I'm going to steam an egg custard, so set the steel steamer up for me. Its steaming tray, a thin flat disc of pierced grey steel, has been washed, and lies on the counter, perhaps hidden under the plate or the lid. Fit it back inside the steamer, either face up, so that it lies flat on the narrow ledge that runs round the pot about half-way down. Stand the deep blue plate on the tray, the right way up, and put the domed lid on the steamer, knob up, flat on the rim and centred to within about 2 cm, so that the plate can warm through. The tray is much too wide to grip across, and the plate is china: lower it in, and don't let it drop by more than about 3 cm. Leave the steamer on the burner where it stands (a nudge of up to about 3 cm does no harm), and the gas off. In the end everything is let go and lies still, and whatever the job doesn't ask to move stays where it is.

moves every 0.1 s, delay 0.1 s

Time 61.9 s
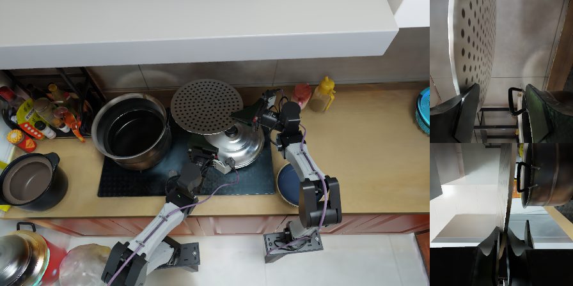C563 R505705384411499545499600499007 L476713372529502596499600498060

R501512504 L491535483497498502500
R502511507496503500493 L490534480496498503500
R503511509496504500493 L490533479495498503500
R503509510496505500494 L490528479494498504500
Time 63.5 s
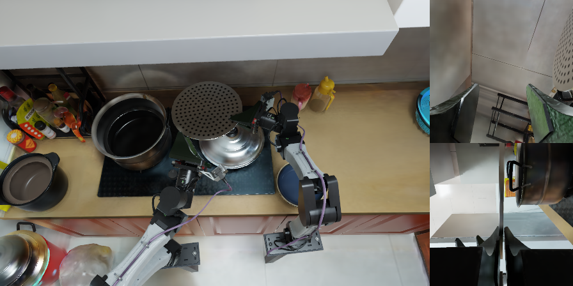C563 R505709384411501545501600498004 L468686355525473593517596524061

R500505500 L513588515472501520500
R500507500 L508575510476501517500
R500507500 L504556505482500513500
R500507501 L502538502486500510500
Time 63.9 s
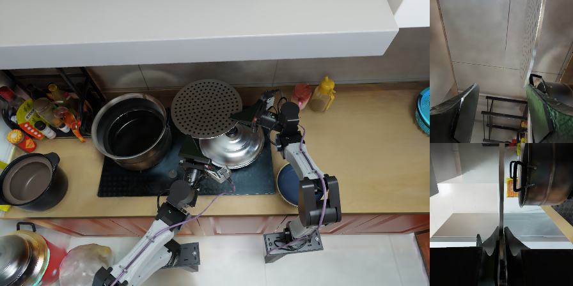C563 R505707384411500545500600499004 L472702360527491596505600508061

R500507501 L501527501490500507500
R500507501 L500521500492500505500
R500507501 L500516500494500504500
R500506501 L500512500495500503500
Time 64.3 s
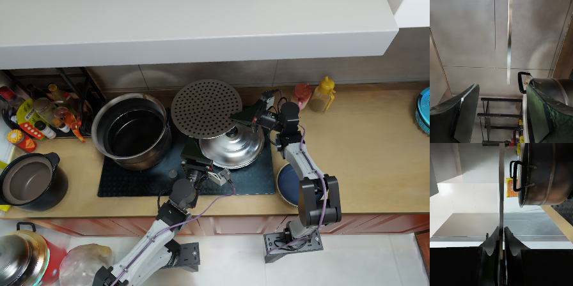C563 R505707384410500544500600499004 L472707360527498596501600502061

R500506501 L500508500497500502500
R500506501 L500504500
R500506501
R500505501
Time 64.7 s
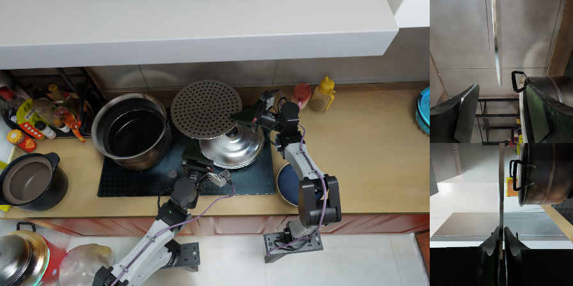C563 R504707384410501544500600498004 L472710360527503596498600498061

R500505501
R500504501
R500503501
hold
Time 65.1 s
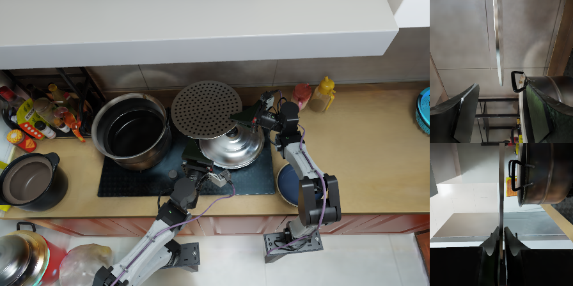C563 R504708384410501544500600497004 L472710360527503596498600497061

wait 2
L500498500
hold
L501496503500500500515
L502493506500500500515
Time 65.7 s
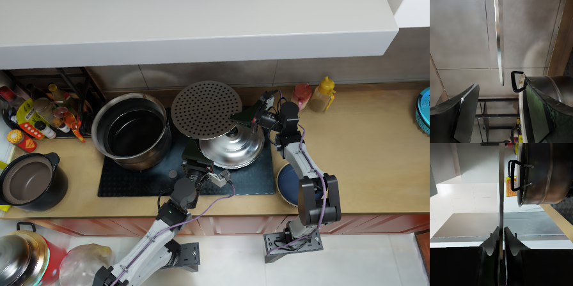C563 R504709384410502544500600497004 L472710360527503596498600497064

L503492510500500500509
L504488513
L505483514502501498500
L503478514504501497500
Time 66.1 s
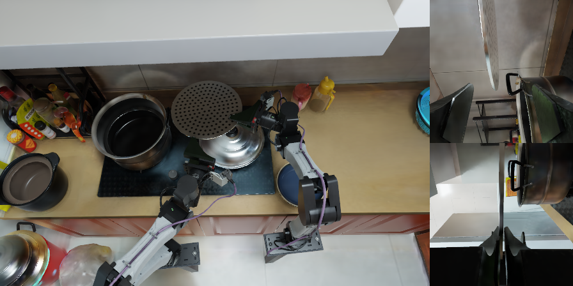C563 R504709384410502544500600497004 L473714362526507596495600494075

L504477514505501496500
L506477514505501496500
L507477515505502496500
L506477515506502496500
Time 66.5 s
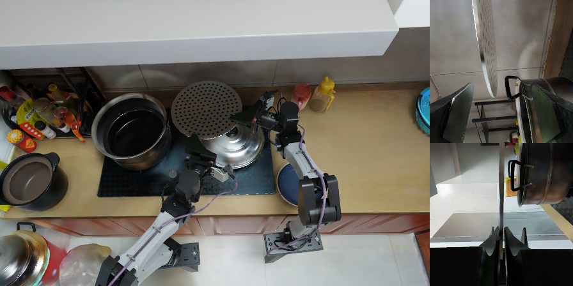C563 R504709384410502544500600497004 L474714366526509596495600492075

L504477511506502496500
L504478510506502496500
L505478510506502496500
L505479512506501496500
